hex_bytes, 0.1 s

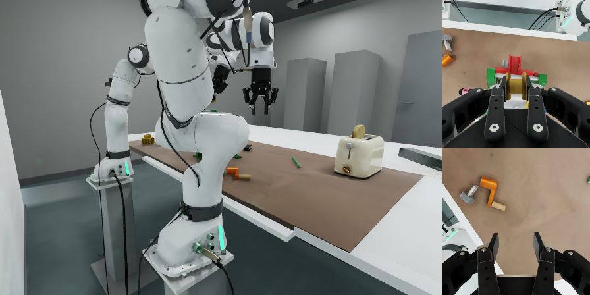R 152 56 900, 0 100 -1, 97 0 24, 51. L -52 -1 1193, -39 89 -23, -68 -10 73, 28. Camera 327, 0 22 98, 100 0 0

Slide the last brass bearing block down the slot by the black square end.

8008008008008008006AD7C17B3830813819839FF9
